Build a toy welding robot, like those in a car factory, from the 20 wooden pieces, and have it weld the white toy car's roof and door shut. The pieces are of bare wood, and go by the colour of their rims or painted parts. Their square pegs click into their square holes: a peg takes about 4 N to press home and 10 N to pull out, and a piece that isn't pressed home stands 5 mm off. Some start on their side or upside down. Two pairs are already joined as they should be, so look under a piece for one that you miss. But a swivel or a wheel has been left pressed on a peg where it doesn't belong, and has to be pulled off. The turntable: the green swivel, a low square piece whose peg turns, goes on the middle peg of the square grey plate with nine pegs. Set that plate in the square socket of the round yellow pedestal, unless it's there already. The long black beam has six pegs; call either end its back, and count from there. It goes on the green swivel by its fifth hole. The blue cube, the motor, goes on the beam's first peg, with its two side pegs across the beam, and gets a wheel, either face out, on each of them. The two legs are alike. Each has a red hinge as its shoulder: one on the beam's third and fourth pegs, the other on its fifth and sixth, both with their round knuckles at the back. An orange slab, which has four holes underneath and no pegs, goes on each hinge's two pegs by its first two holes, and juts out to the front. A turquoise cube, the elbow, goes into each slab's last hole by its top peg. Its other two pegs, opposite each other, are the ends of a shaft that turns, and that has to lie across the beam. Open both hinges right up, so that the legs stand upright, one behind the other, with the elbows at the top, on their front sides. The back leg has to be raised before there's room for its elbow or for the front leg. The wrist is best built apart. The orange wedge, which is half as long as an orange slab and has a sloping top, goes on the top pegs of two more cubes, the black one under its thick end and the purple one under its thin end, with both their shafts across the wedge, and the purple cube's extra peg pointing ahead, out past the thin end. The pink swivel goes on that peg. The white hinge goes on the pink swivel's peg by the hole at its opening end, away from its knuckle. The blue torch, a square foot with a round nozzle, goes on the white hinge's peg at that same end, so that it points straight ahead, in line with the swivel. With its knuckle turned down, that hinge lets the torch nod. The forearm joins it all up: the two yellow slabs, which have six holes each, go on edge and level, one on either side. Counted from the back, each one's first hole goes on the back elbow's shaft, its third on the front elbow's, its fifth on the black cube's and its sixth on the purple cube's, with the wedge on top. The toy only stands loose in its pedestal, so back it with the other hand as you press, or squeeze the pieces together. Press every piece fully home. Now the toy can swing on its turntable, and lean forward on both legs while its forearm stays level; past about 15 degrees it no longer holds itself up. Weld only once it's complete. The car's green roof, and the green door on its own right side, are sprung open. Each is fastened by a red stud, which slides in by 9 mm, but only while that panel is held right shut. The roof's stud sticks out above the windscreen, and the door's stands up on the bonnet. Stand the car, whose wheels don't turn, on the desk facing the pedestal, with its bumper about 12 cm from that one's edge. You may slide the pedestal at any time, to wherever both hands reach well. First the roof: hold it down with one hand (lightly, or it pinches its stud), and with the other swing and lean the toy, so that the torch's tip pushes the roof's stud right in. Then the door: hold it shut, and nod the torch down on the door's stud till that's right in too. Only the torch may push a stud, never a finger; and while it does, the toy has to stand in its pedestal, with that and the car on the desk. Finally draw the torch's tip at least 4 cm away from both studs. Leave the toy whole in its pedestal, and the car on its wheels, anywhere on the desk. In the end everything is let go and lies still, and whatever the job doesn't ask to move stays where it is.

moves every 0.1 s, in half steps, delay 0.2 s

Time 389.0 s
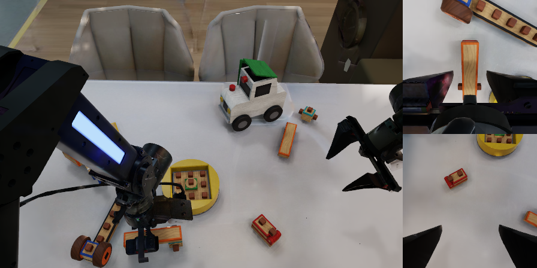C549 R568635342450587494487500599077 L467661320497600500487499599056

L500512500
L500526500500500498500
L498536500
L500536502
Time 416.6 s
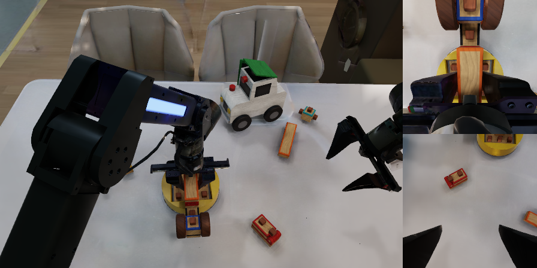C549 R568635342450587494487500599077 L492660347500600495400500494031

L500492500
L500496502
hold
hold
hold
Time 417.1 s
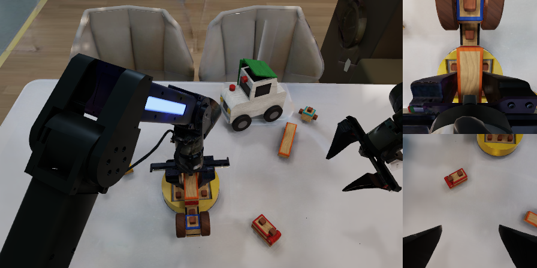C549 R568635342450587494487500599077 L492659347500600495400500494031

R485504494 L500504500
R469508490504500501500 L502508500
R448512483509500505500 L502512502
R436514481517502510500 L502514502
R438514484517502512500 L502516502
R437514488519504511500 L502512502502500500521
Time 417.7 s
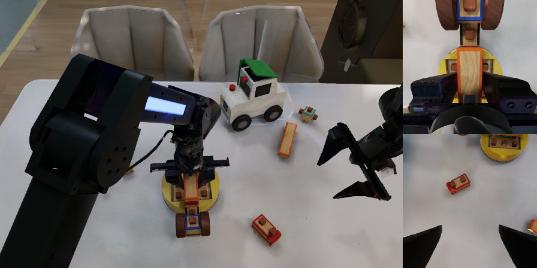C549 R562638338449586496486497599077 L492660347500600495400500494031

R433514485521504511500 L500508502502500500521
R431512485520502513500 L502506502502500500517
R431512487520502513500 L500506500
R429512486520502513500 L500506500
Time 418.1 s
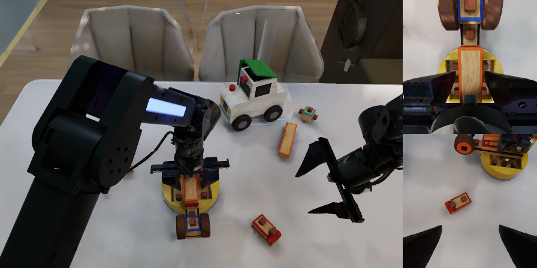C549 R551641333444583503487488598077 L492661347500600495400500494048

R431510487520504513500 L500506500
R431510489522504513500 L500506500
R429510490524504513500 L500504500
R428510492522502515500
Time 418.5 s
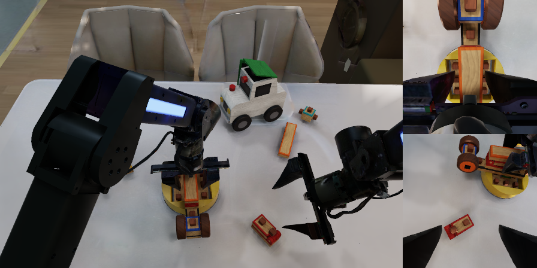C549 R536645327438578512488475596077 L493661347501600495400500494050

R430512493522504515500 L498494500
R430512495522504513500 L498484500
R430512495522504513500 L498476500
R429514503520504513500 L498456514506500501509
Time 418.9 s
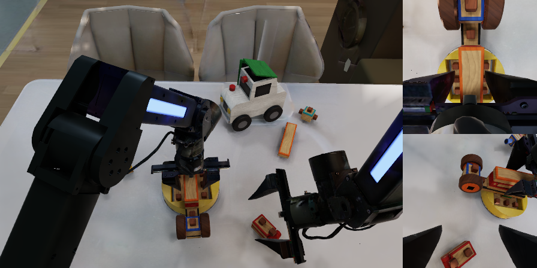C549 R523649322433571520490463592077 L493661347500600495400500494050

R428516507520504515500 L499442526510500501509
R444510509517504512500 L498446528512500502506
R462504513511504508500 L495456540512498500526
R476504515505504505500 L492466547512498502525
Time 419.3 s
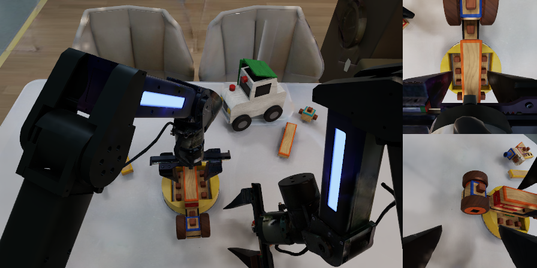C549 R510654320428564527492454588077 L493653350500600499400500494059

R483506510 L493468550514500502514
R489504505 L492480533510500501500
R494500503 L495498524506500501500
L499508526506500501500
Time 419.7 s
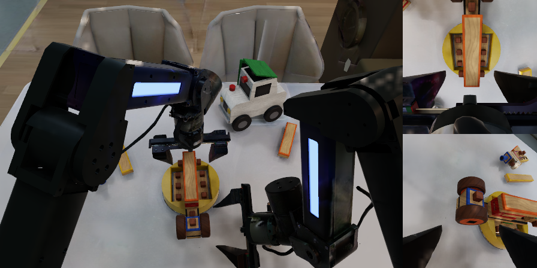C549 R505656322428562530494451587077 L492647358500600508400500494083

L497510526506500501500
L495508520
L498508514
L498512512
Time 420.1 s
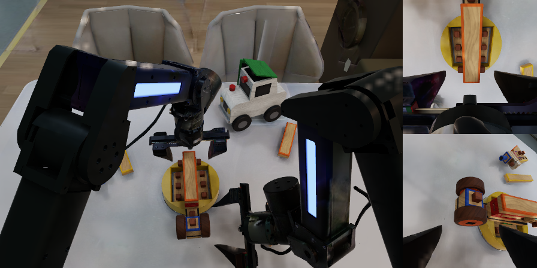C549 R505656323427562530495451587077 L492648361499600510400500494083

L499514510
L499514508
L499510508
L499506508
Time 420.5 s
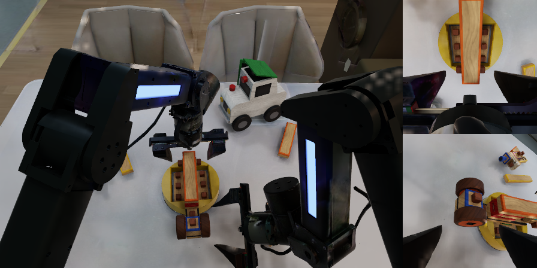C549 R504656323427561531495451587077 L492651362499600510400500494083

L497502506
L497500506
L499498506
L499498506
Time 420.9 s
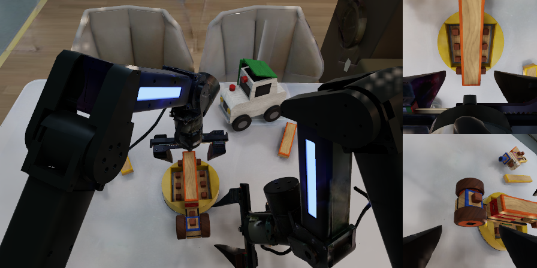C549 R504656322427561531495451587077 L492652362499599510400500494083

L499500504
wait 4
R492506503 L497512504502500500500
R485510504502500498500 L496524503504498499500
R487508504 L494522501
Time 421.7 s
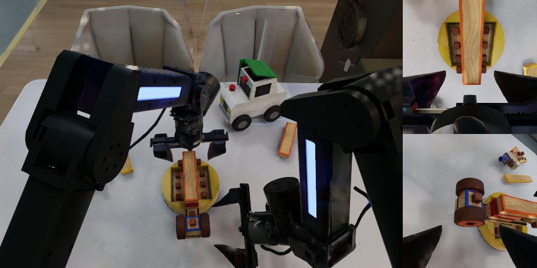C549 R504656322427561531495451587077 L492652362499599511400500494083

R489508507 L496516499
R487510508 L500512500
R487510506 L500512498
R489510507 L498512498
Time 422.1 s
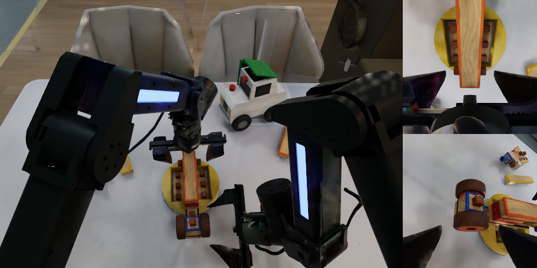C549 R502658323428562531494450586077 L491655364500599513400501493083

R493506505 L500508498
R491506505 L500506498500500500460
R491508505 L500502498500500500460
R494506503500500500460 L500502498500500500460
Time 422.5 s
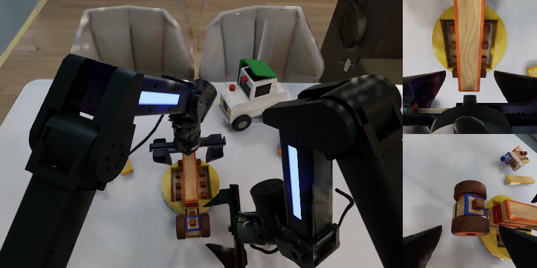C549 R500660324428561531494450586077 L491657364500599513400501493077

R498504500500502500460 L498502498498500502460
R500502500500502500460 L499502496498500502460
R500502500500500500460 L498502498498500500460
R500502498500500500460
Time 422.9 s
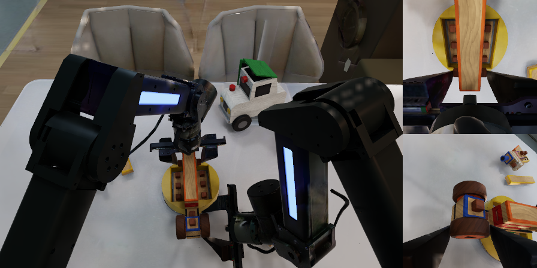C549 R499660325428561532495449586051 L491657364500599513400501493057

R500502498498500500460
R500500500
hold
hold
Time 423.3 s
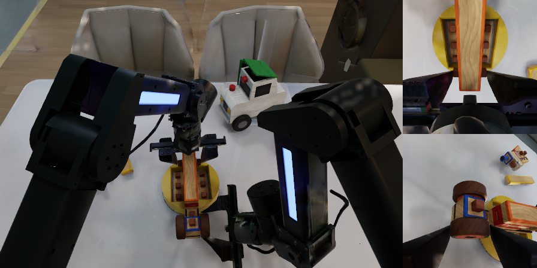C549 R499660325428561532495449586051 L491657364500599513400501493057

hold
hold
L501488496
L501474496
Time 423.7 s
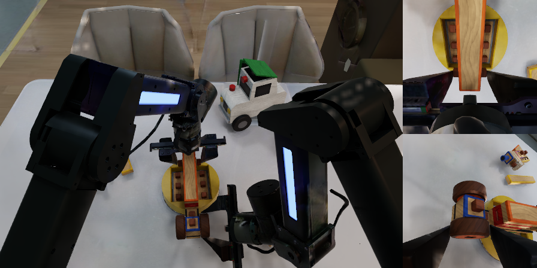C549 R499660325428561532495450586051 L491657364500599513400501493057

L500448486496500499490
L501426478494500501490
L501444480
L500450470494500501490
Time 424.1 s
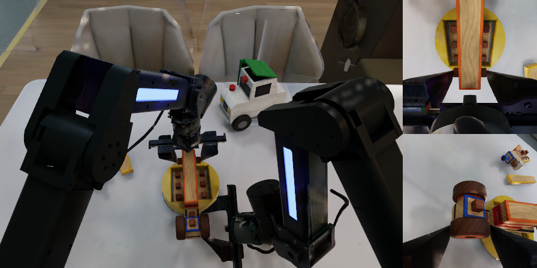C549 R499661325428562531495450587051 L491652363500599512400501493057

L501442460494500501490
L501448462494500501490
L502458454494500501490
L503460446494500499490
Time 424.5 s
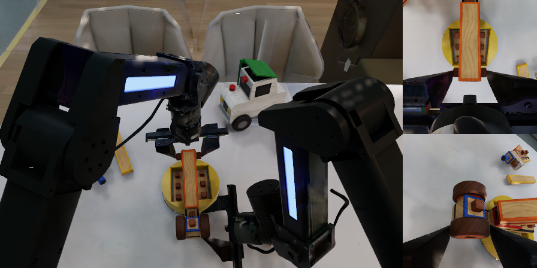C549 R499661325428562531495450587051 L491642358500600509400501494057

L503464448492500499490
L503476450492500501490
L502482454494500501490
L502486454494500501490
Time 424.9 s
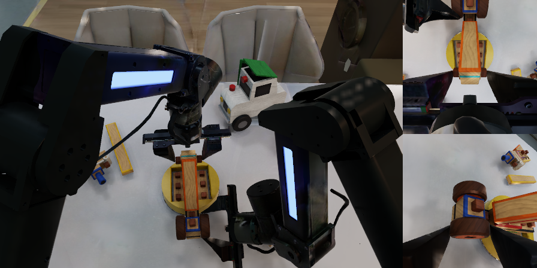C549 R499661325428562531495450587051 L492636351500600507400501493057

L502490458494500499490
L503492464494500499490
L501494474
L501496476
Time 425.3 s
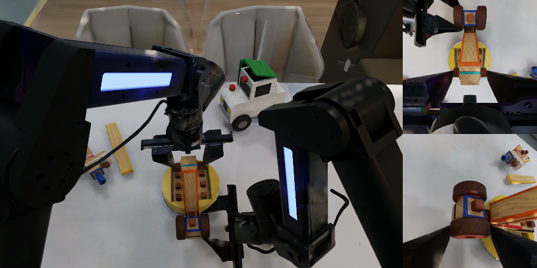C549 R499661325428562531495450587051 L492633345501600505400501493057

L499496474
L499498474
L501498478496500501490
L501500480
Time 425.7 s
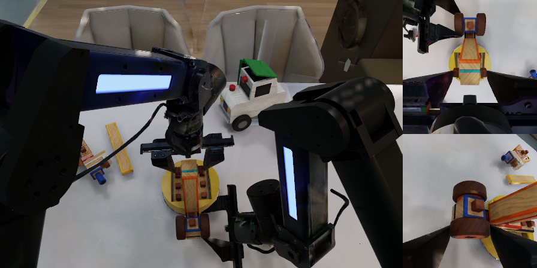C549 R499661325428562531495450587051 L492632341501600504400501493057

L501500480
L500500482
L500500488
L499500490
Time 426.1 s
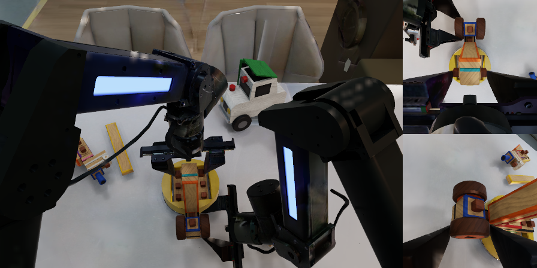C549 R499661325428562531495450587051 L492632340501600503400501493057

L499500492
L499500492
L499500490
L499500492
L501500494
L501500496
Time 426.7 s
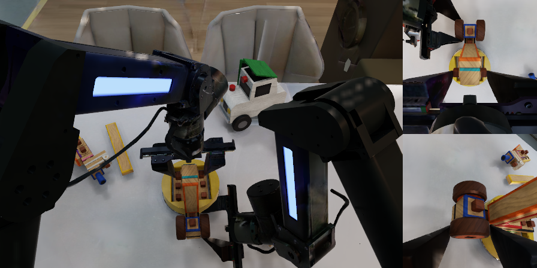C549 R499661325428562531495450587051 L493632339501600503400501493057

L499500496
L499500496
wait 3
R500500500502500500521 L498500498498500500521
R498500500502500500521 L498500498498500500521
R511488495502500500517 L498484500498500500518
R526486485 L504464513
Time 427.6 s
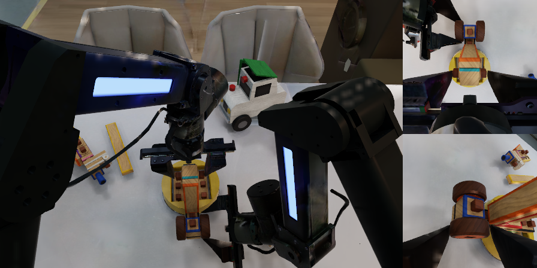C549 R499660325428561532495450586061 L492632337500600501400500493067

R547474492501496496500 L490448511506500497500
R559466498505492493500 L473440506506500497500
R547476498505490493500 L473454508506500497500
R538488501506486487500 L457472502
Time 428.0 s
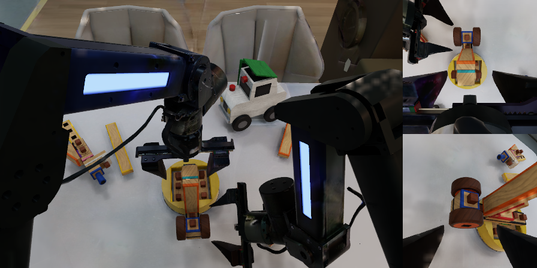C549 R503657324428561533496450586071 L491628335499600499400499493077

R541492508506482483500 L442480498
R547492514509482481500 L432476499506502499500
R548496519509480479500 L429482501508502499500
R551496525509478479500 L429490501508502499500
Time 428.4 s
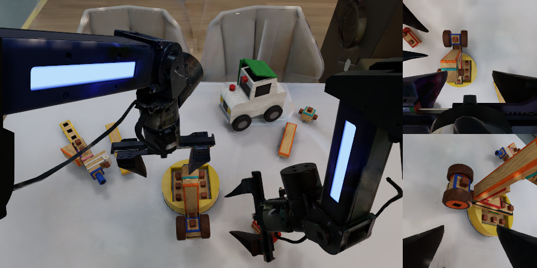C549 R512652327430564532489446583071 L483622333500600498400499493077

R553496529509478479500 L429496501508502499500
R533502510504484486500 L458494511508502497500
R527502510504484486500 L456498510508502497500
R532500520506482485500 L445504505508502499500
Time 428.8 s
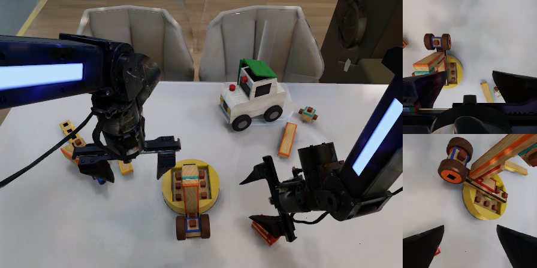C549 R522650334435570531474442577071 L468621329499600498400499492077

R540496534511480481500 L427506500508502499500
R524500515506486487500 L456502510508502499500
R526502516506486487495 L456504510510504499500
R534502529508484485495 L445510505508504499500
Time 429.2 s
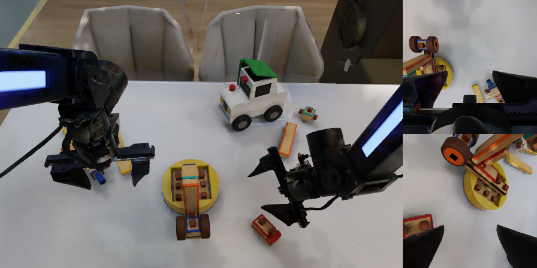C549 R528649339439574528462441572071 L458623327500600497400500492077

R543500542511482481500 L427514502508502499500
R528504520506486487500 L456508510510502499500
R528506516504486486495 L458508511510502499500
R534506529506484483495 L444514509510502499500
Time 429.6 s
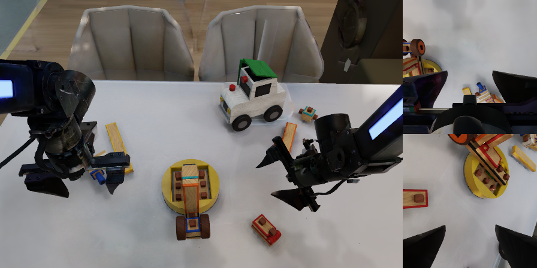C549 R534648346444578529451441564067 L446626324500600497400500492077

R543504542511482479500 L427520504508502501500
R527506522506486487500 L454510510508504501500
R526506520504486486500 L456512510508504501500
R531506528506484483500 L443520506508502501500
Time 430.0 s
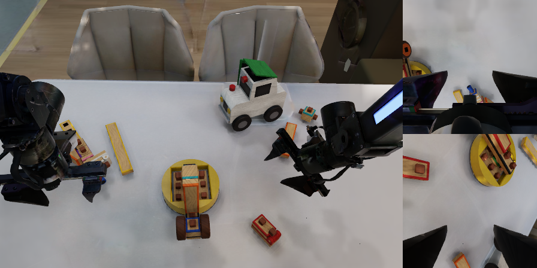C549 R540649353449581529441443557062 L436629322501600498400500492077

R537504537509482481500 L429524503508500501500
R541506544509480479491 L444516509510502501500
R544508550509480479491 L458508511510504503500
R543508544509482481495 L468504512508504503500
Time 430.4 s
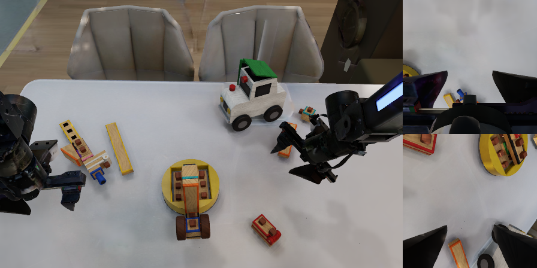C549 R545649359454584529432445549062 L428633320501600497400501491077

R543508544511480479495 L478500513508502501500
R544508548511476475495 L488498517508502501500
R532508535509482481500 L494496517508502503500
R532508535506482483494 L494496517508502501500
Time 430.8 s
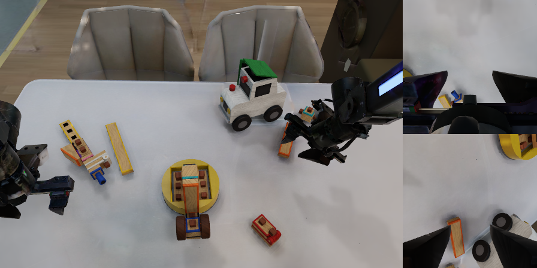C549 R554649370462587532420452536051 L422635319501600498400501493077

R536510545509480481495 L492496517508500501500
R538508545509482481500 L494496517508500501500
R538510545509482481500 L496496514
R539512552511478479500 L497496508
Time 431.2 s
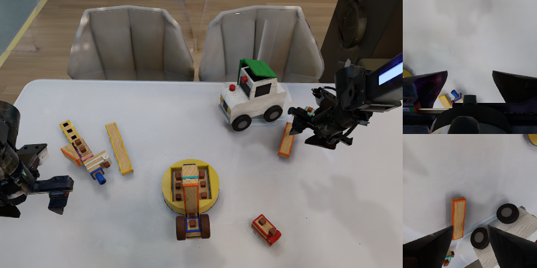C549 R561650380469589534412460524045 L422635320501600499400500493077

R531512540508482483500 L499496506
R531512540509482481500 L499498504
R536514551509480479500
R533512543509484481500
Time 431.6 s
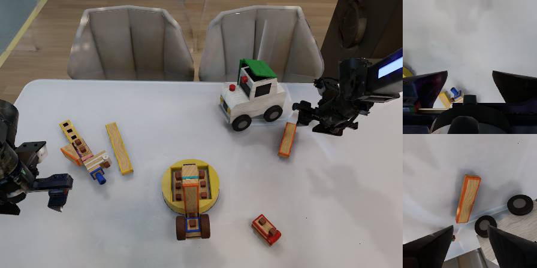C549 R567651388475589538406468513045 L421635321500600501400500493077

R531512540509482481500
R534514551509480481500
R532514549508482483500
R534518547509480481500
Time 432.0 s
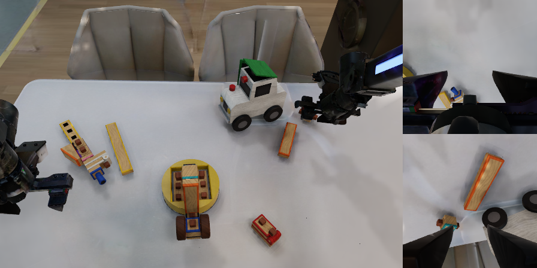C549 R574653399482589543402480500045 L422635321500600501400500493077

R532522551509478477500
R523518537506484483500
R518520531504488488500
R516522530503492492500
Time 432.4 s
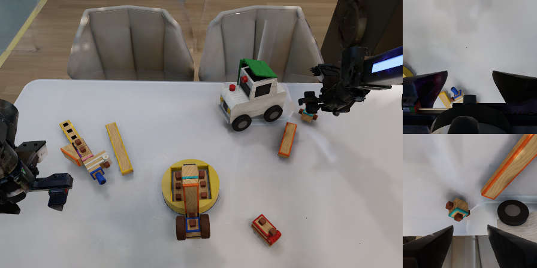C549 R580655409488587547401492490045 L421635321500600501400500493077

R514524528501492494500
R511522522499494496500
R508518515499494496500
R505514507
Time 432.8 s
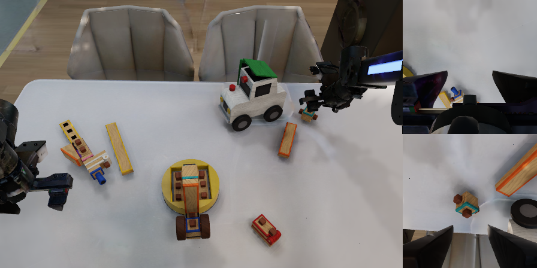C549 R583658416491586550401499484045 L421635321500600501400500493077

R501516504
R499518504
R499522504
R497524504
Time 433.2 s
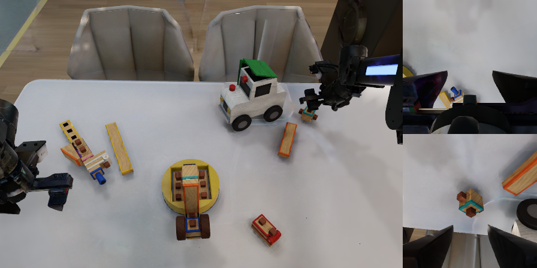C549 R584659419492586550401500483045 L421635321500600501400500493077

R497522506
R496518501
R496512497
R496508497
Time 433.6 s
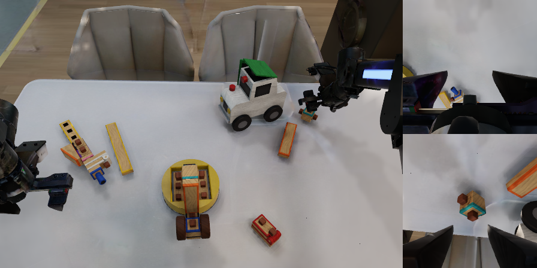C549 R585662420492586550401501483045 L421635321500600501400500493077

R496508497
R496508497
R496508497
R496508497
R496504499
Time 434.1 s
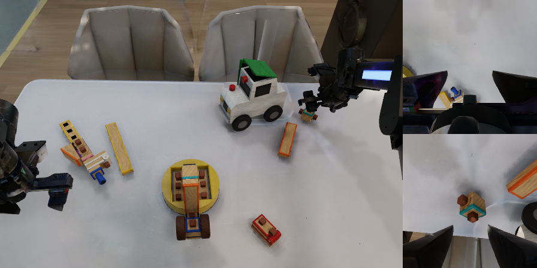C549 R585662420492586550402500483045 L421635321500600501400500493077

hold
hold
hold
hold
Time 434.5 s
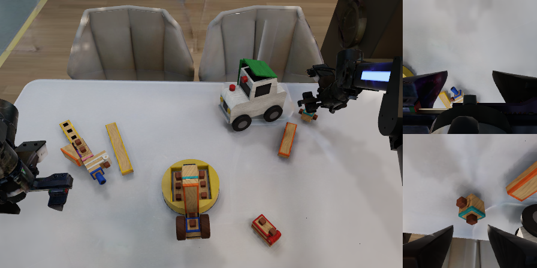C549 R584663420491587549402500482045 L421635321500600501400500493077

R497508504
R497514508
R497516508
R497516506
R499512506
R499514506
